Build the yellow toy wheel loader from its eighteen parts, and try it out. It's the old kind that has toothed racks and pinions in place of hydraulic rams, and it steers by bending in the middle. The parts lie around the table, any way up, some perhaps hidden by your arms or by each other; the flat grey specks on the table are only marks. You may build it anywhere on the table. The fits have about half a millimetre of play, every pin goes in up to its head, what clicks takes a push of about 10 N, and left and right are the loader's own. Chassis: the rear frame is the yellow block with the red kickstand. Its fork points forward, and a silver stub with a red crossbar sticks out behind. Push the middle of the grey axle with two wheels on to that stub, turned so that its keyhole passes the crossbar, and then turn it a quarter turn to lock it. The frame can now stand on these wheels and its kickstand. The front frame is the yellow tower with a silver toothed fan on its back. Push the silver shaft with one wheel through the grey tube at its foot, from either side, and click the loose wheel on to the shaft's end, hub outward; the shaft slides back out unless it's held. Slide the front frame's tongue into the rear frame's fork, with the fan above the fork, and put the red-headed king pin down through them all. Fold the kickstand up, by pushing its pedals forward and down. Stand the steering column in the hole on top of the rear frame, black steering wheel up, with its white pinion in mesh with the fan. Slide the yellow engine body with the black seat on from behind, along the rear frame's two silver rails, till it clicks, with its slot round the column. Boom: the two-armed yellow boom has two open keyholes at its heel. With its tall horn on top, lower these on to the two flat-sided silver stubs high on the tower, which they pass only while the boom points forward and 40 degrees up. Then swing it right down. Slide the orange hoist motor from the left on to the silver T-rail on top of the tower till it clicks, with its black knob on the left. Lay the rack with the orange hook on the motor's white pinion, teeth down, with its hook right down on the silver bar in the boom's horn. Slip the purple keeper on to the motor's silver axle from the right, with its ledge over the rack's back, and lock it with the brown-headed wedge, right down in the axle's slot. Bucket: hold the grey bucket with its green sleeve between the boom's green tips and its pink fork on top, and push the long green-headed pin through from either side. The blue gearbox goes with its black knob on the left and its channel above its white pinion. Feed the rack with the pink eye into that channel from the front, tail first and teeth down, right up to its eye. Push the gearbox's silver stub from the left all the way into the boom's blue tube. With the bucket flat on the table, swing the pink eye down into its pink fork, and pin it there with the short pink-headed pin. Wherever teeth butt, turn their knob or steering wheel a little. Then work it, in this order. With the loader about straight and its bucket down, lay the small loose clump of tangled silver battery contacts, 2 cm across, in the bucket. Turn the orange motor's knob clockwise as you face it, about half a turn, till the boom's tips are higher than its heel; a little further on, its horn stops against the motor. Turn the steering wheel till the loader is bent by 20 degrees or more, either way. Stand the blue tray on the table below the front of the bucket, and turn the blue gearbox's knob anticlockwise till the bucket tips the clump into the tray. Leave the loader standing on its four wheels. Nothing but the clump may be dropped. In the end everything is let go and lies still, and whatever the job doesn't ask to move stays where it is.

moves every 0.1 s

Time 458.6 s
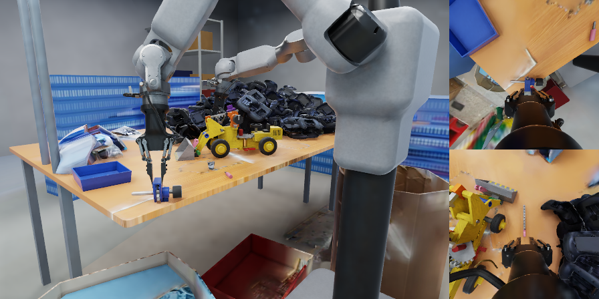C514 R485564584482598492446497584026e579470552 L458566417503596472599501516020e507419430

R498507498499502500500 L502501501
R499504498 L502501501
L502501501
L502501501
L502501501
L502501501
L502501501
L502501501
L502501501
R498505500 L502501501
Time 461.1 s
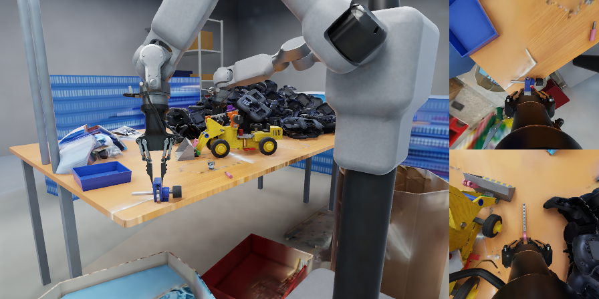C514 R483574583482598491447497585009e576478549 L458566417503596472599501516020e508418429

L502501501
L502501501
L502501501
L502501501
L502501501
L502501501
L502501501
L502501501
L502496501
L502491501
L501485501503503502490
L499481500506506504490
L501485501509510505490
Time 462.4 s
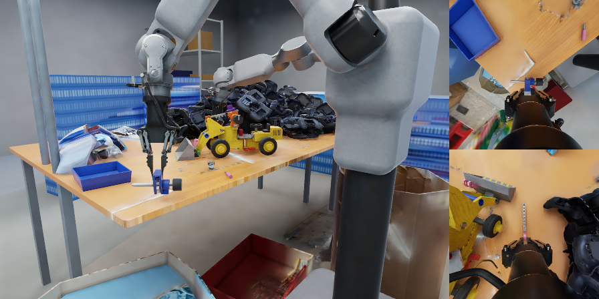C514 R483574583482598491447497585009e576478549 L457560418498598478600504508020e512413425

L501491501511512507490
L504494502512512507490e516484457
L505494502512512507490e516487456
R500495500 L504493505513512508490
R500490500 L504493504512512509490
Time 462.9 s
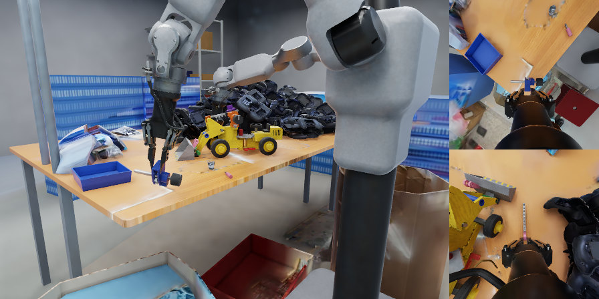C514 R483573583482598491447498585009e577476550 L457557420481598501597519487020e520407407

R499481500502497502491 L504493505512512509490
R500475501504494505491 L505493506512511508490
R501471497507489508491e534470523 L505492507512511509490
R502470492508486510491e540471525 L504492509512511509490
R501468484507485511491 L505492510513511509490
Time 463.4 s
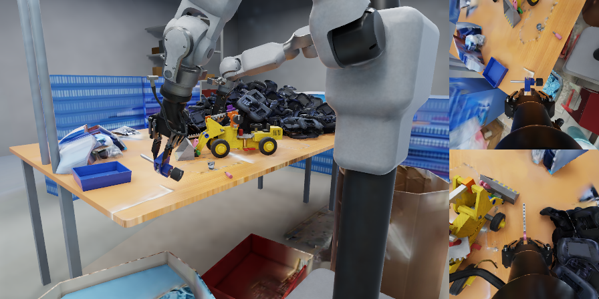C514 R484561584472596498438483576009e588466557 L457553424469592525589538473020e526405393

R502466484507485511491 L504492511513511510490
R503465484508485511491 L505492512512510510490
R503464485508485511491 L505492514512509510490
R502478487504491506491 L503495509508505506490
R502478489505492506491e522494507 L504495510508505505490
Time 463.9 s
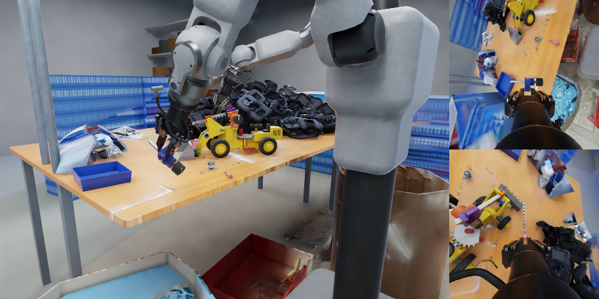C514 R485545578456590503426462555009e606453563 L458548431460577549574559468020e527409380

R503471489507488509491e530494508 L503490517510509509490
R501475490504491507491 L504494511507505506490
R501476489505491507491 L504493513508505507490
R503470487507488510491 L504489521511508510490
R503476492505492507491 L504495514507505506490
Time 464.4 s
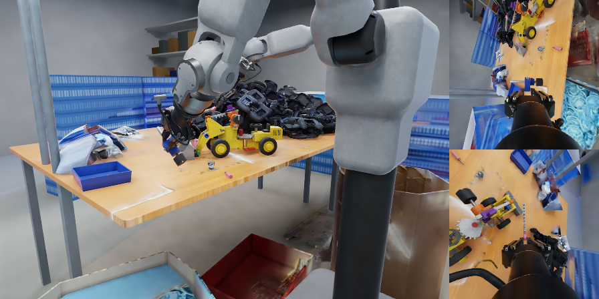C514 R487532575443582503424446537009e619450566 L460544439457562566560574469020e525415370

R503478490505492507491 L503492518507505507490
R503471487507488509491 L505487528511508511490
R505467488508487510491e530502505 L508486534512507511490
R503470487507488510491e527505505 L508487534510506511490
R502479487504491508491 L508488530508505509490
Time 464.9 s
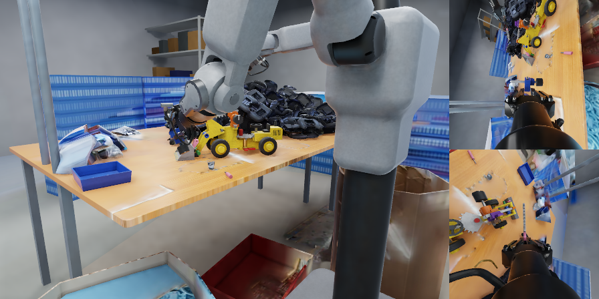C514 R489519569431572501428432515009e630450567 L462538452455543579541588476020e520425362

R503481489505492506491 L508488530507504508490
R503478490506491507491 L508486534506505509490
R503477490505491508491 L511485538507505509490
R502485494503495505491 L508490525505503505490
R501485493503494505491 L510491525504503505490
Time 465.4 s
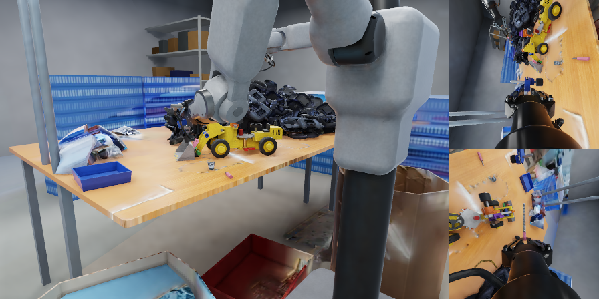C514 R490511565424565497435424499009e637450567 L466533466455529585528594482020e515435357

R501481491505492507491e513507502 L510488530504503509490
R503479492505492508491e516509503 L514486537505504510490
R502487492503494505491 L510490525504503506490
R502487492503494505491 L511490525504503507490
R502482490505491507491 L513489530504504511490
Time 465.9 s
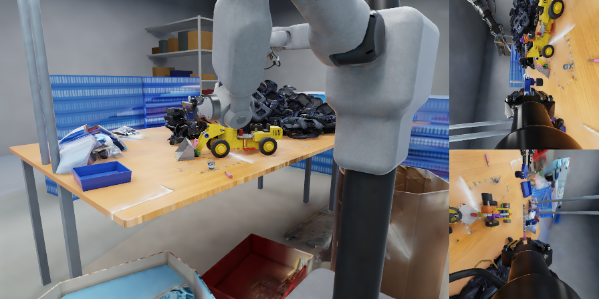C514 R492503562419558491444419485009e643452568 L471528480456517588511598486020e509449353

R503479490506491508491 L516488533505505511490
R504478489506490509491 L516488532505505513490
R505476486507488510491 L517488532505506515490
R503482492505492507491 L510491521504504510490e497540493
R503482490505491508491e509510502 L508492517504504510490
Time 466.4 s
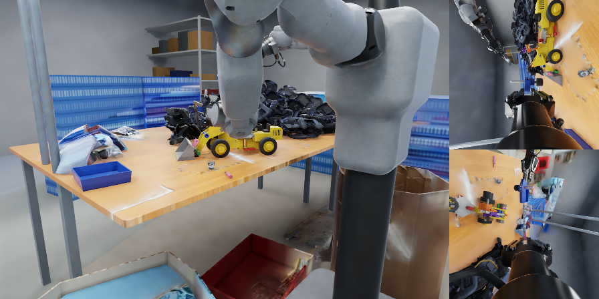C514 R494494557414548482460415466009e649454568 L479523494463502593488599493020e505473348

R505478487508488510491e511513502 L513492522504506515490
R506478487508487511491 L514492522506507517490
R505479485508486511491 L513492520506507517490
R506481487508486511491 L511493518505507516490
R506481489507487512491 L512494517505508516490
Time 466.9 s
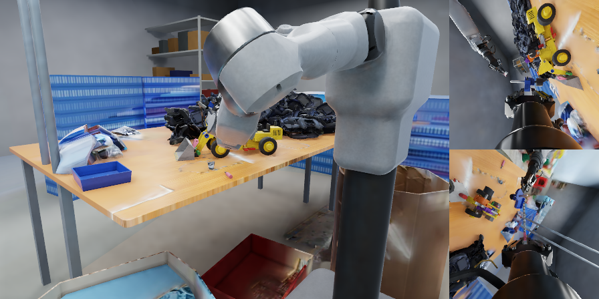C514 R497485549412535466488417446009e652459568 L489520504480485597458591505020e509500346

R506482490507487512491 L512495517505508517490
R505485490508487511491 L511496516505508516490
R505485490508487511491 L512496515505509516490
R505487489508487511491 L512497515505509517490
R505489489508487511491 L511497515505508516490
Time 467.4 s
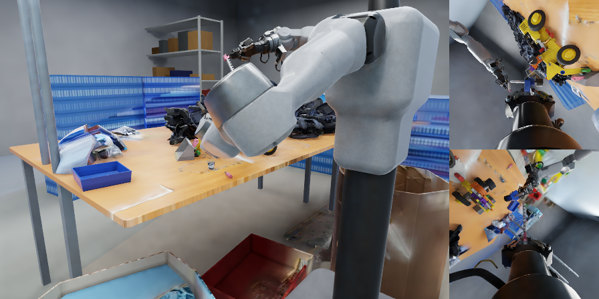C514 R501478542417524449519427434009e652462569 L498519511503474597435573522020e509515353

R505490489508487511491 L512497515505508516490
R504493490508487511491 L512497515505509517490
R504493490508487511491 L512498515504509517490
R504495491508487511491e485494501 L512498515504509517490
R504496491508487511491e484493500 L514497515504509517490e493518524
